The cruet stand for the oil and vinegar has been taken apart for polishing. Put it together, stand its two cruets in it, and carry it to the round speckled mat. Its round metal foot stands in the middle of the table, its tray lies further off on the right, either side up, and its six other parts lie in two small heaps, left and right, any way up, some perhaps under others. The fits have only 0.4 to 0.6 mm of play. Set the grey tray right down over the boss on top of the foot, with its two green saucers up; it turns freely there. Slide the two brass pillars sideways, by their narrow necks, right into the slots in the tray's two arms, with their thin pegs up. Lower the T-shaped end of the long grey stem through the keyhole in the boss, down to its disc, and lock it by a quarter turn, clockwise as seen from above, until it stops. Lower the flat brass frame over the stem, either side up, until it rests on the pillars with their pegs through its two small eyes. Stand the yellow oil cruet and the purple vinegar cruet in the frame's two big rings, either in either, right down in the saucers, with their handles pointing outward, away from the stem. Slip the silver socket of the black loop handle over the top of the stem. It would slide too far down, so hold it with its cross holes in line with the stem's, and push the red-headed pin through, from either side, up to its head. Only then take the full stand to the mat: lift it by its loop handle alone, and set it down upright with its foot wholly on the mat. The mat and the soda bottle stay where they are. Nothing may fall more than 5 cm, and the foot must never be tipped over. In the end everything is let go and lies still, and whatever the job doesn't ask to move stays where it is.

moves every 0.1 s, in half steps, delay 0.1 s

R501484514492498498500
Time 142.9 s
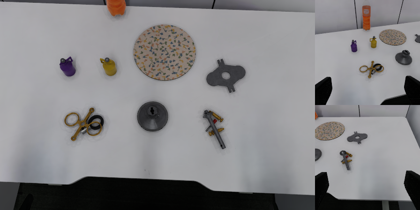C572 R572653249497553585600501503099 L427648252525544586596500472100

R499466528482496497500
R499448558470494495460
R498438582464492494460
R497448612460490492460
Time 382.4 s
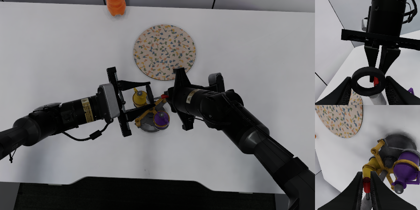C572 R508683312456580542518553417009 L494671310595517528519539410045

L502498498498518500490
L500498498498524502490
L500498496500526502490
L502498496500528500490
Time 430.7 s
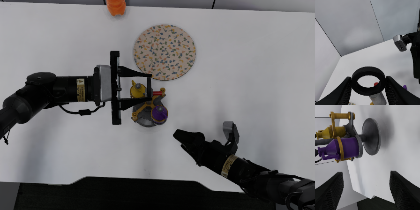C572 R515696289423540550534592479060 L494662312598520507499538408045

L502496492
L502494492
L502494492
L502494492
L502494492
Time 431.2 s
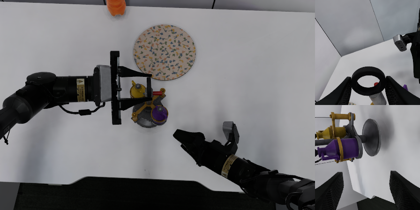C572 R515696289423540550534592479060 L494662312598520507499539408045

L502494492
L504494492
L504494492
L502494492
L502494492
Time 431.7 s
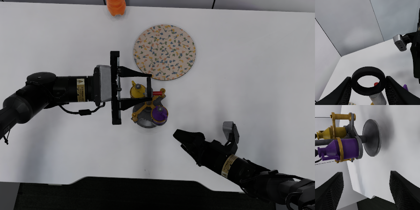C572 R515696289423540550534592479060 L494662312598520507499538408045

L502492492
L502492492
L502492492
L502492490
L502492490
L502492490
L504492490
L502492492
L502492492
L504492490
L502492492
L502494492
L502492492
L502492492
L502492492
L502492492
L502494492
L502494492
L504492490
L504492490
L504494492
L504492492
L509486518500498496490
L514478547500492496490
L519476573500484498490
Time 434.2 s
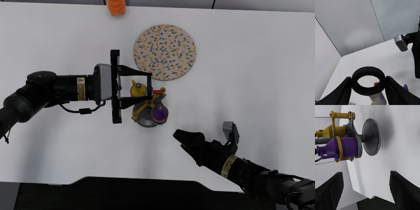C572 R515696289423540550534592479060 L494662313598519507499538408045

L520480591500478500490
L519494605498472502490
L517508619498466506490
L514520630496460510490
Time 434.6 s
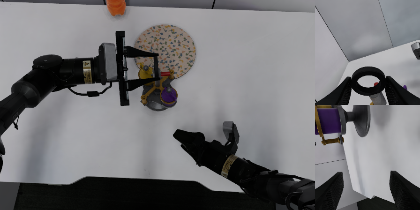C572 R515696289423540550534592479060 L498656323599512509504538408045

L510524640497454514490
L506526646497452516490
L505522650499450516490
L500516646499450514490
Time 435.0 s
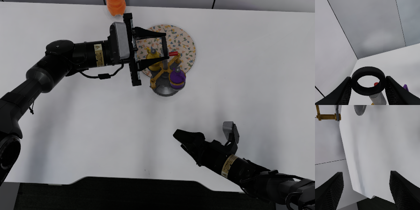C572 R515696289423540550534592479060 L503657337598512517511537408045

L498512638501450514490
L494510626501452514490
L493508616501454514490
L491504613501456512490
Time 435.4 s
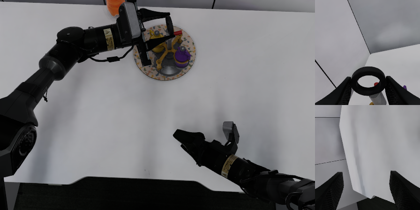C572 R515696289423540550534592479060 L506659351595513527521536409045

L489500611501456512490
L482496593503458512490
L475494577505460512490
L473490565506464510490
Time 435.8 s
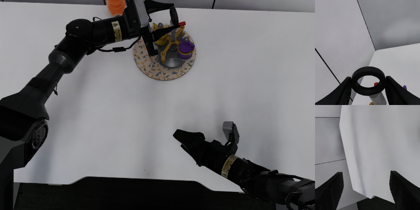C572 R515696289423540550534592479060 L508661358594515531524534409045

L473488563506464510490
L473486561506464510490
L473484561506464510490
L471486559506466510490
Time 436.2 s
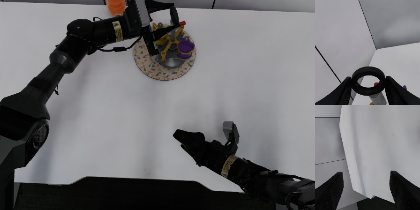C572 R515696289423540550534592479060 L509661359593516532526535410045

L470488555504468508490
L470492549504472508490
L474498543502476508490
L480506537500480506490
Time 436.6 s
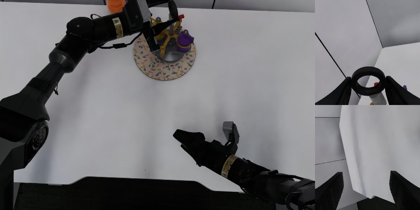C572 R515696289423540550534592479060 L507659362591516539531537412045

L483510529500484506490
L487510521500488504490
L491508514500492504490
L494506506
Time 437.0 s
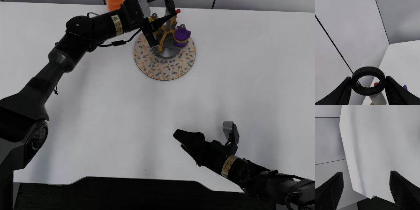C572 R515696289423540550534592479060 L506659365588518545536538415045

L498504502
L500504500
hold
hold
